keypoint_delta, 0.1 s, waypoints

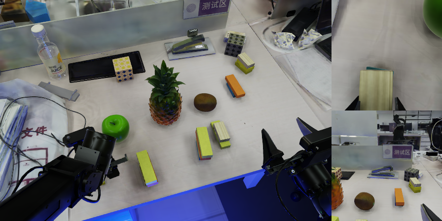R 261 531 326, -33 -7 94, 94 2 33, 88. L -183 673 288, -20 87 45, 92 1 39, 29. Camera 720, 0 82 58, 100 0 0

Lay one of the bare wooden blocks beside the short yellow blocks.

R500500500 L501488498487498496513499507
